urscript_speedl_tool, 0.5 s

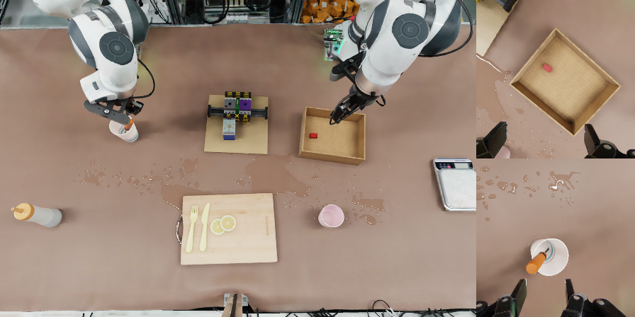R -393 814 464, -37 93 10, -90 -38 23, 46. L 332 787 425, 0 100 1, 86 -1 51, 85. Camera 1056, -1 94 34, 100 1 0

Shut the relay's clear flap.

halt
